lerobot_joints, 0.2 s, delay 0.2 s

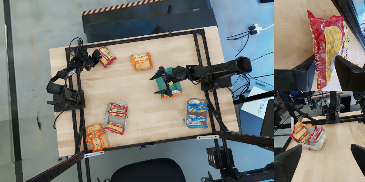R joints -2 71 47 2 -11 7, -18 -54 252, -16 91 -37, 98 10 -18, 79. L joints 68 89 28 8 26 -63, 261 261 36, 32 -61 -73, 38 -62 69, 28. Camera -209 74 1448, 15 -2 -99, -15 -99 0
{"right_j1.pos": -2.4, "right_j2.pos": 71.1, "right_j3.pos": 47.1, "right_j4.pos": 1.9, "right_j5.pos": -11.2, "right_j6.pos": 6.7, "right_grip.pos": 99, "left_j1.pos": 67.5, "left_j2.pos": 89.2, "left_j3.pos": 27.7, "left_j4.pos": 7.9, "left_j5.pos": 26.0, "left_j6.pos": -62.5, "left_grip.pos": 35}

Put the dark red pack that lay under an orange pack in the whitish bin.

{"right_j1.pos": -2.4, "right_j2.pos": 71.1, "right_j3.pos": 47.0, "right_j4.pos": 1.9, "right_j5.pos": -11.2, "right_j6.pos": 6.7, "right_grip.pos": 100, "left_j1.pos": 67.4, "left_j2.pos": 85.3, "left_j3.pos": 29.4, "left_j4.pos": 2.8, "left_j5.pos": 25.9, "left_j6.pos": -62.5, "left_grip.pos": 0}
